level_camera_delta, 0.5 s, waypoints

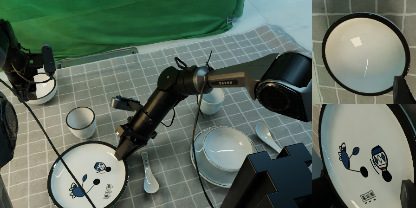R -85 609 339, -58 67 -46, 51 74 43, 9. L -340 560 507, -7 98 20, 28 21 -94, 33. Camera 661, 0 77 63, 100 0 0

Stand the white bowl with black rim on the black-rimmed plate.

R499525497500499500491 L500500500500500500499
